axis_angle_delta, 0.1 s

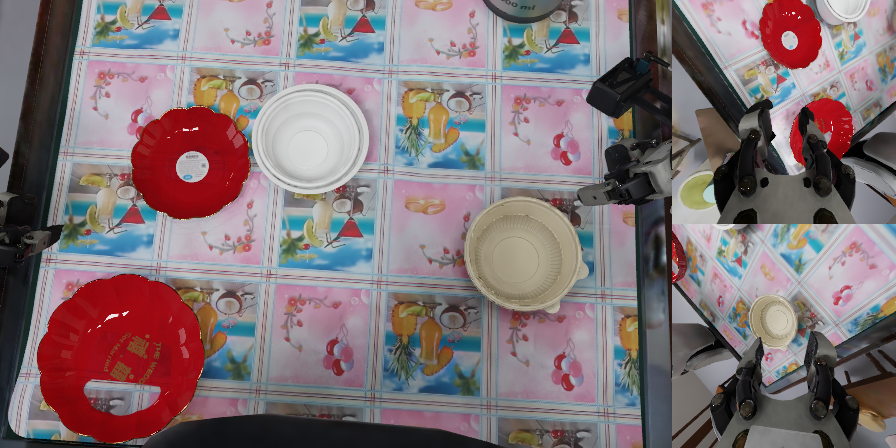R 475 -293 168, 5 52 -85, 67 -65 -36, 59. L 388 345 145, 41 -49 -77, -47 -84 28, 33. Camera 186 -11 1020, 25 2 -97, 7 -100 0

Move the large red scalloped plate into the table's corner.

right rotation: 0.30 -0.90 -0.32 0.1; gripper: 6.0
left position: -2.4 0.7 -2.6; rotation: -0.22 0.86 -0.46 8.7; gripper: 3.2
